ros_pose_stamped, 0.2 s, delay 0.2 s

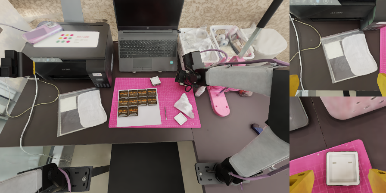R 440 -249 47, 56 -17 -81, -30 -95 -1, 63. L 285 358 313, 47 2 -88, 2 -100 -1, 94. Camera 56 0 562, 48 -3 -88, -3 -100 2
right_pose: {position: {x: 0.4401, y: -0.2494, z: 0.0469}, orientation: {x: 0.939, y: -0.147, z: 0.307, w: 0.045}}
right_gripper: {position: 0.0634}
left_pose: {position: {x: 0.2853, y: 0.3576, z: 0.3126}, orientation: {x: -0.970, y: -0.007, z: -0.242, w: 0.008}}
left_gripper: {position: 0.0943}

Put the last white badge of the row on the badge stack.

right_pose: {position: {x: 0.4388, y: -0.2503, z: 0.0167}, orientation: {x: 0.945, y: -0.143, z: 0.291, w: 0.050}}
right_gripper: {position: 0.0644}
left_pose: {position: {x: 0.2852, y: 0.3575, z: 0.3126}, orientation: {x: -0.970, y: -0.007, z: -0.242, w: 0.008}}
left_gripper: {position: 0.0944}
